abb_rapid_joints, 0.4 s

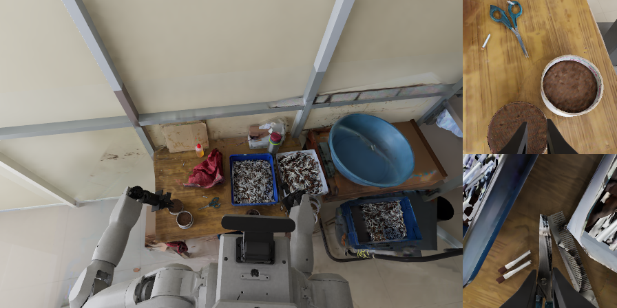R joints 7 -3 -3 106 75 -54 85, 467 -227 42, 22 14 -96, 56 -83 1, 12. L joints -18 55 3 -99 7 -3 78, 394 382 123, 0 -68 -74, -100 0 0, 15. Camera -17 54 1432, 49 2 -87, 5 -100 0
T_ROB_R: MoveAbsJ [6.5,-2.6,-3.5,106.3,74.6,-53.8,85.2], vmax, fine, tool0;
T_ROB_R: g_MoveTo 12.2;
T_ROB_L: MoveAbsJ [-17.5,55.4,3.0,-98.8,6.7,-3.0,78.3], vmax, fine, tool0;
T_ROB_L: g_MoveTo 15.3;

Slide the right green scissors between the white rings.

T_ROB_R: MoveAbsJ [7.0,-1.9,-4.5,107.9,72.6,-52.1,84.7], vmax, fine, tool0;
T_ROB_R: g_MoveTo 0.0;
T_ROB_L: MoveAbsJ [-17.2,55.5,2.9,-98.7,6.7,-2.9,78.4], vmax, fine, tool0;
T_ROB_L: g_MoveTo 16.6;
